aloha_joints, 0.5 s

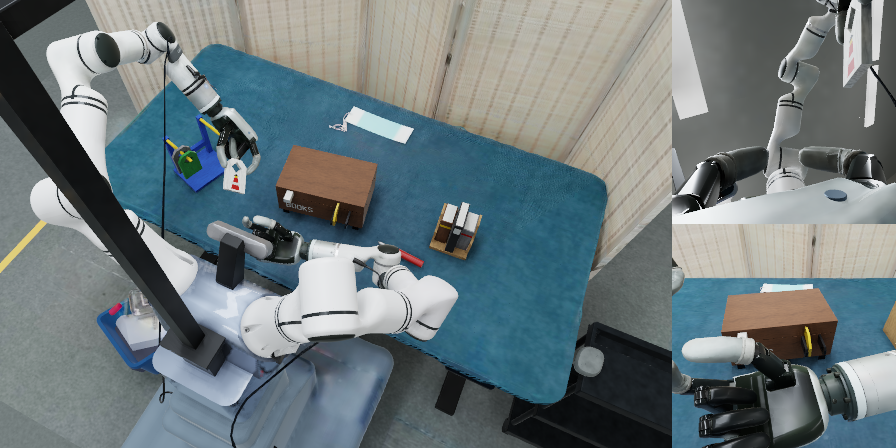R joints 33 -111 44 -63 156 64 -145, 203 61 250, -2 58 81, -4 81 -58, 23, tips -2 95 120, -15 116 149, -15 87 76, -34 78 72, -51 80 66. L joints -75 -61 11 -52 -19 -75 34, 304 157 266, -83 -55 -14, 48 -55 -68, 53, tips 4 85 133, 20 132 151, 21 87 84, 37 78 73, 54 80 67. Camera -237 -341 1155, 48 22 -85, 42 -91 1
[-1.306, -1.057, 0.192, -0.903, -0.334, -1.306, 0.596, 0.51, 0.004, 0.085, 0.133, 0.020, 0.132, 0.151, 0.021, 0.087, 0.084, 0.037, 0.078, 0.073, 0.054, 0.080, 0.067, 0.584, -1.933, 0.763, -1.105, 2.718, 1.113, -2.523, 0.22, -0.002, 0.095, 0.120, -0.015, 0.116, 0.149, -0.015, 0.087, 0.076, -0.034, 0.078, 0.072, -0.051, 0.080, 0.066]

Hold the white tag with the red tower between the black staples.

[-1.415, -1.107, 0.154, -0.910, -0.232, -1.392, 0.412, 0.00, 0.004, 0.085, 0.133, 0.020, 0.132, 0.151, 0.021, 0.087, 0.084, 0.037, 0.078, 0.073, 0.054, 0.080, 0.067, 0.584, -1.933, 0.763, -1.105, 2.718, 1.113, -2.523, 0.21, -0.002, 0.095, 0.120, -0.015, 0.116, 0.149, -0.015, 0.087, 0.076, -0.034, 0.079, 0.072, -0.051, 0.080, 0.066]
